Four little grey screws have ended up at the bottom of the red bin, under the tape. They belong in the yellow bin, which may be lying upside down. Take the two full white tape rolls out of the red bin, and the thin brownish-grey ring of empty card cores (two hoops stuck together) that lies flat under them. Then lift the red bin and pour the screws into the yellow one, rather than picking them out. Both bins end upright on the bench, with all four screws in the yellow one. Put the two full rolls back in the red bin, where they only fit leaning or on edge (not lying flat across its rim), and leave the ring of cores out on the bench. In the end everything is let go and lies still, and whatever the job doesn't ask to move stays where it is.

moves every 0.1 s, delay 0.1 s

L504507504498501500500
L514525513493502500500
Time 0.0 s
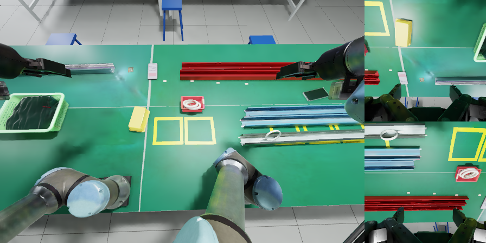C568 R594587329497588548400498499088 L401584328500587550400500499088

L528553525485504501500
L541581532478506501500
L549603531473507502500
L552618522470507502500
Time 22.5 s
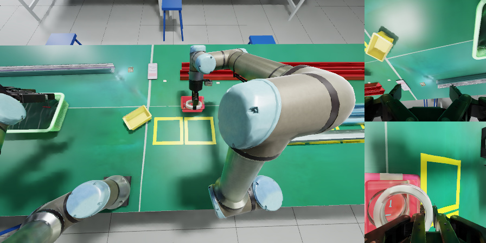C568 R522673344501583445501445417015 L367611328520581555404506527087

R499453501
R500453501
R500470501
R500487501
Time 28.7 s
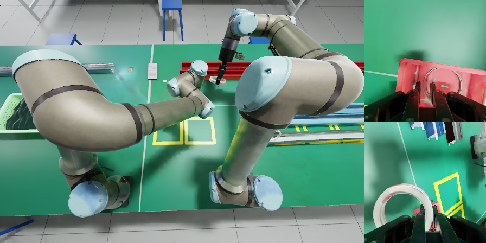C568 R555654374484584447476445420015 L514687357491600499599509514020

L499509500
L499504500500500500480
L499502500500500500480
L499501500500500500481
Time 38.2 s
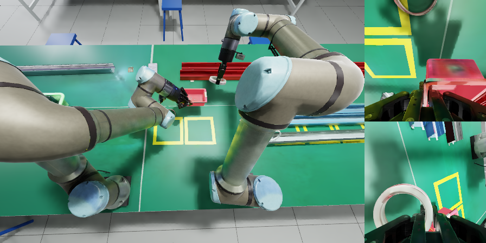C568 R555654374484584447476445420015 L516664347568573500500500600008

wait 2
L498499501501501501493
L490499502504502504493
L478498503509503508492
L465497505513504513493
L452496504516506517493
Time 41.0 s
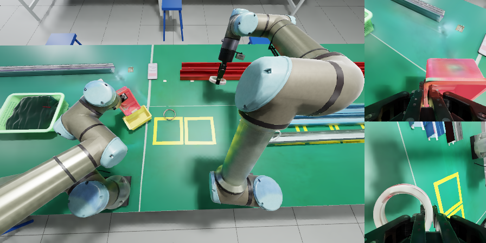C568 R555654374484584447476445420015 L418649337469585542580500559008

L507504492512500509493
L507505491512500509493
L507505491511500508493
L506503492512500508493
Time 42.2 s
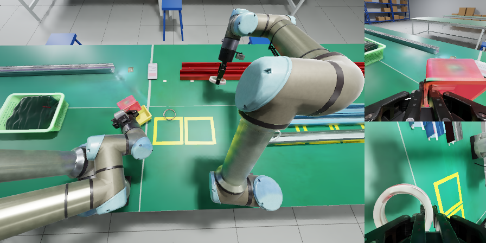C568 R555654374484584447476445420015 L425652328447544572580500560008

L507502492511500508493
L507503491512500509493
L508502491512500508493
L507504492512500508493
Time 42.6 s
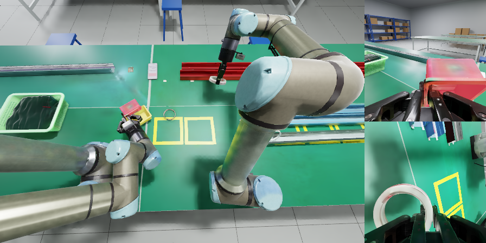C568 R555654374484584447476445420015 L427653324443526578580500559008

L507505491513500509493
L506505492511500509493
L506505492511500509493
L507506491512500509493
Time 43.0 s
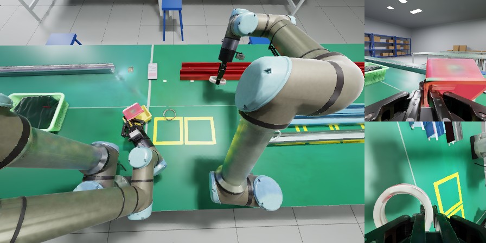C568 R555654374484584447476445420015 L429655322441508580580500559008

L507505492512500509493
L503502496506500504493
hold
hold
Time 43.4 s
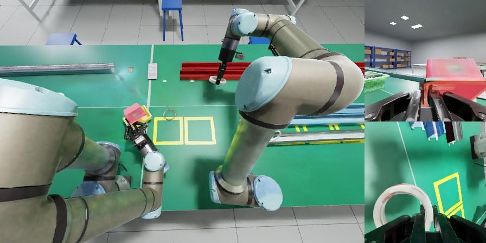C568 R555654374484584447476445420015 L431656319441494580581500559008

hold
L497496505493500495493
L493492510487500490493
L490489513482500486493
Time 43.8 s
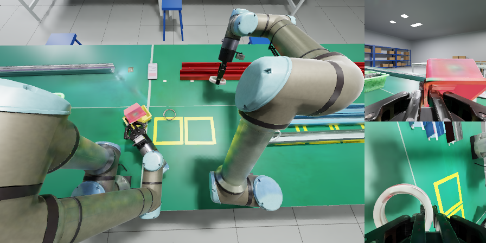C568 R555654374484584447476445420015 L431655320441500581581500559008

L490489513482500487493
L490489513482500487493
L489489514482500487493
L489489513483500487493
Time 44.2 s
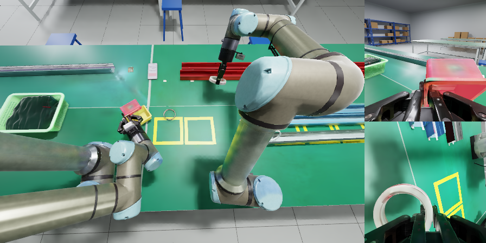C568 R555654374484584447476445420015 L427651325443528577581500559008

L490489513483500487493
L491488513483500487493
L490488513482500487493
L490488513482500487493
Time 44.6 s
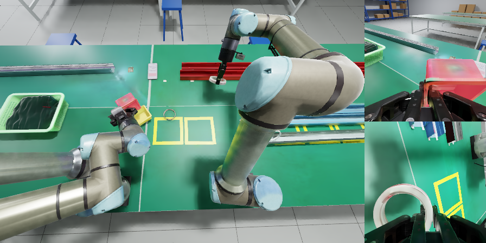C568 R555654374484584447476445420015 L424648330450553569581500559008

L490488512482500487493
L491488513482500487493
L491488512482500487493
L494493508489500491493
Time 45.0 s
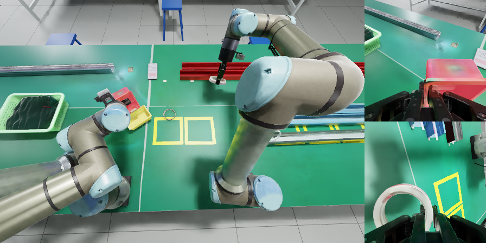C568 R555654374484584447476445420015 L420643334460574554581500559008

L498497503495500496493
L500500500
hold
hold
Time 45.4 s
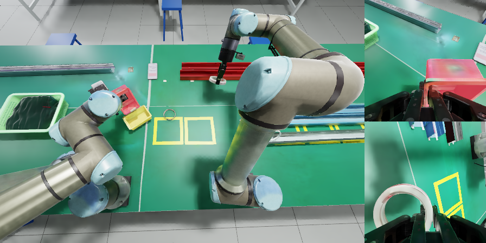C568 R555654374484584447476445420015 L419642335464580548581500559008

hold
L504501501500499498493
L515507503499496494493
L531514505498492487493
L547522508497489480493
L562527510495486474493
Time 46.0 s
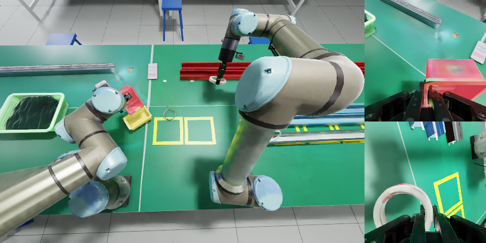C568 R555654374484584447476445420015 L426645337470584545577493564008

L576532512493484469493
L587534514491481466493
L594535515489480464493
L597534515486480464493
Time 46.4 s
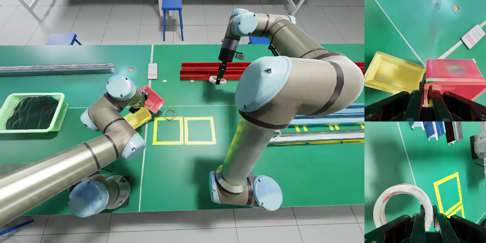C568 R555654374484584447476445420015 L454656341497594534555473579008

L597532514484481464493
L593530512482483465493
L586527510481484467493
L575524507481487470493
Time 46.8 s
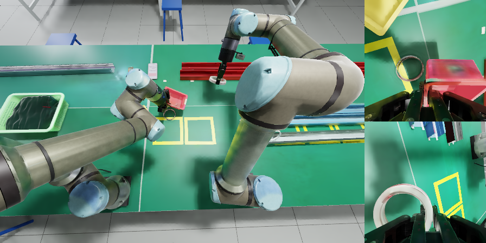C568 R555654374484584447476445420015 L488667346534592518522474594008

L564520504482489474493
L551517501483492477493
L539514499485494482493
L527511498488496486493
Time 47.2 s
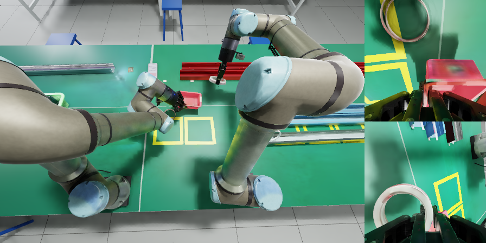C568 R555654374484584447476445420015 L511674347561579505503492600008

L516506498493498492493
L506503499497499496493
hold
hold
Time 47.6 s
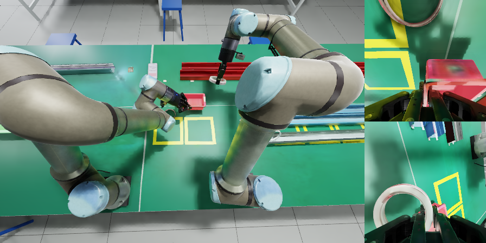C568 R555654374484584447476445420015 L517676347568573500500500600008

hold
hold
L500507500
L500513500
L500517500
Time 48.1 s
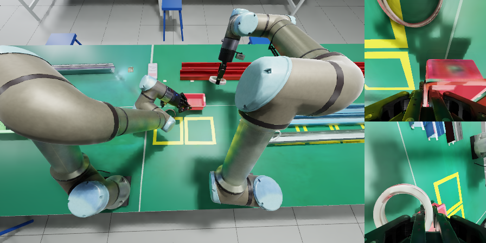C568 R555654374484584447476445420015 L517677347568573500500500600008

L499517499
L499511499
L500507500
L500503500
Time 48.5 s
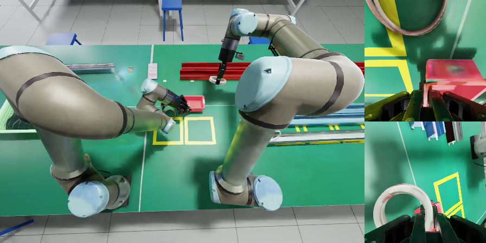C568 R555654374484584447476445420015 L516683347568573500500500600008

L500503500500500500529
L500501500500500500529
L500501500500500500529
L500501500500500500517
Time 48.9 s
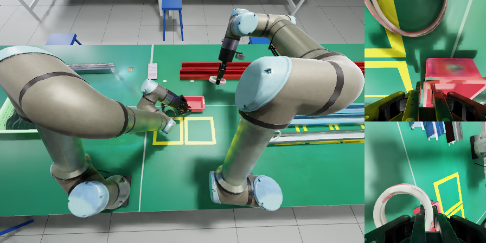C568 R555654374484584447476445420015 L516683347568573500500500600025

L499483499500500501540
L497464499500500502540
L482454493499500509540
L468459487499500516538
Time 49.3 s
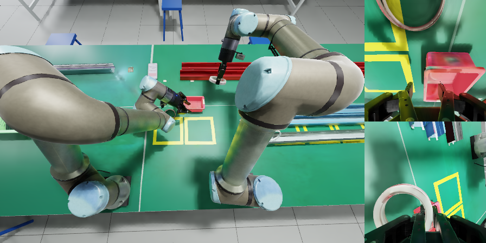C568 R555654374484584447476445420015 L515676346567575500499501600055

L456464482499501521526
L454466481499501522514
L452468481498500522500
L453467482498500522500
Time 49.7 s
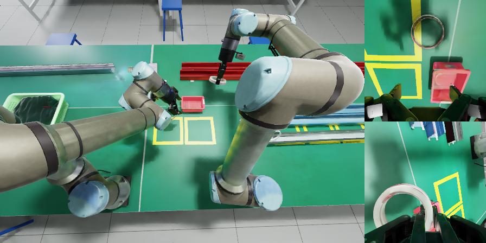C568 R555654374484584447476445420015 L500664340546589498500503600087

L453467482498500522500
L454467482498501523500
L454467481499500523500
L453467482499500523500
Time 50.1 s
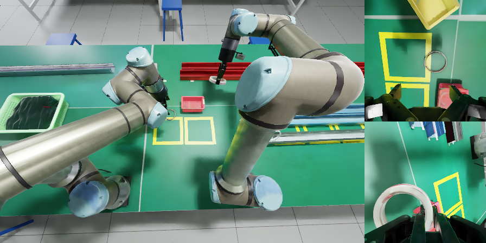C568 R555654374484584447476445420015 L483653333519598495498506600087

L470478488499500514500
L488489496500500506500
hold
hold
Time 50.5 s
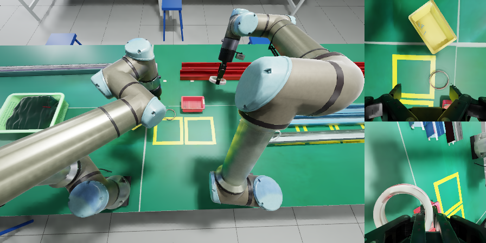C568 R555654374484584447476445420015 L473646330503600494497506600087

hold
hold
R474505485499495500490
R423516447498484501490
R384526406497473501490
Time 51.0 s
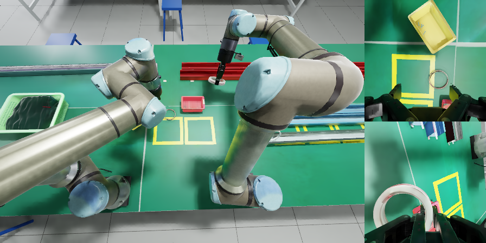C568 R550655371486583446479444420015 L473646330503600494497506600087

R416518427498479501490
R448512446498485500490
R483504480499495500490
R486504482499496500490
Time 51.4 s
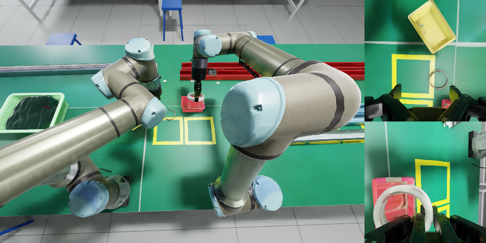C568 R522661347499581442499442419015 L473646330503600494497506600087

hold
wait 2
R502506500
R503512499
R504517498
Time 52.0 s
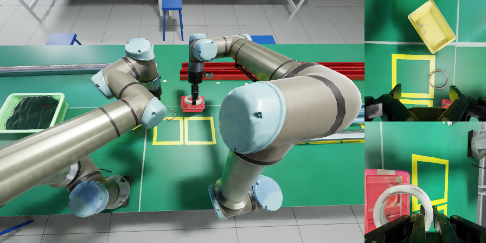C568 R520662344500581442500442419015 L473646330503600494497506600087

R503515498
R502515499
R501516500
R501518500
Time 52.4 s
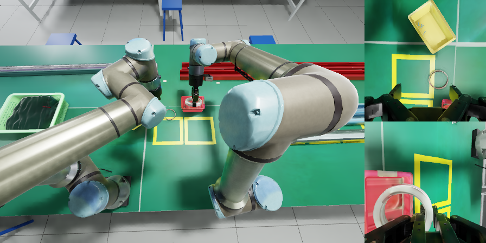C568 R521667344500581442500442419015 L473646330503600494497506600087

R501518500
R501518500
R500517500
R500512499
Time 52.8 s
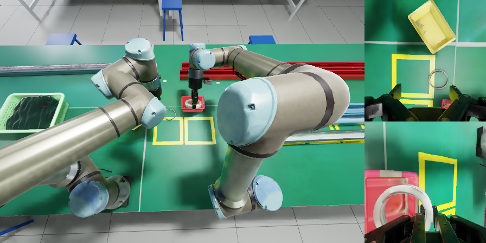C568 R521673344500581442500442419015 L473646330503600494497506600087

R500508499
R500505499500501500514
R500504500500501500513
R500502500500501500513
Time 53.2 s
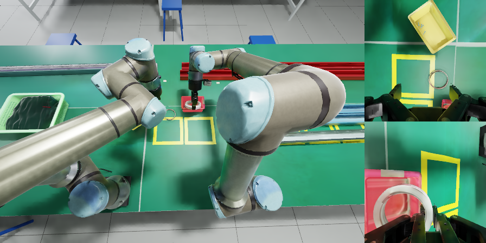C568 R521676344500581442500442419020 L473646330503600494497506600087

hold
R501489508
R501478516
R511467517500500500540
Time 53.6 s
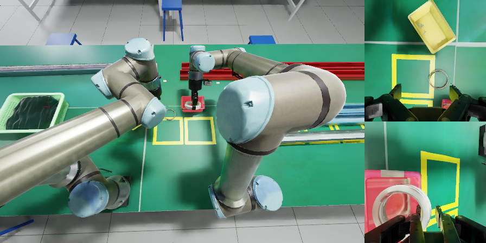C568 R521674345499581442500442419028 L473646330503600494497506600087

R521465510500500500540
R537463497500500500540
R544463490500500500540
R532478490500500500531
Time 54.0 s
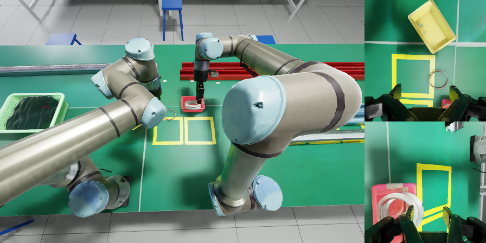C568 R530662348499581442500442419063 L473646330503600494497506600087

R514491496500500500519
R500500500500500500506
hold
hold
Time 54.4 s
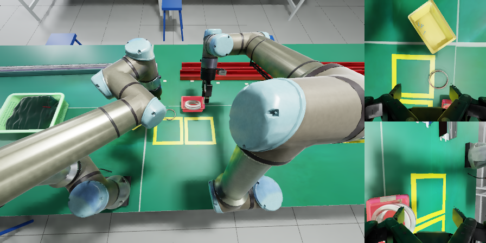C568 R536658346499581442499442419087 L473646330503600494497506600087

hold
hold
hold
hold
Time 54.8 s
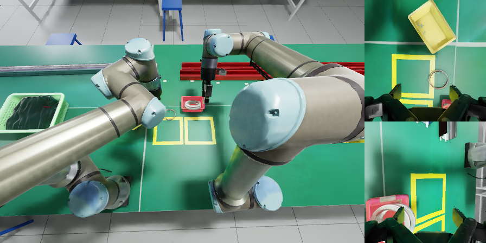C568 R536657346499581442499442419087 L473646330503600494497506600087

hold
hold
hold
hold
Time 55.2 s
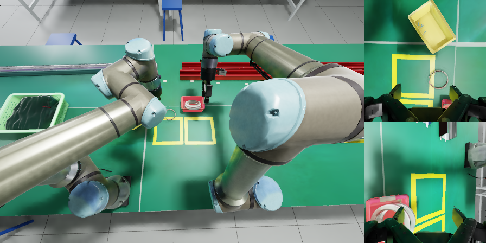C568 R536658346499581442499442419087 L473646330503600494497506600087

hold
hold
hold
hold
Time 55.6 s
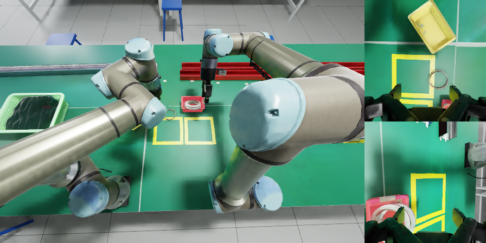C568 R536658346499581442499442419087 L473646330503600494497506600087

done
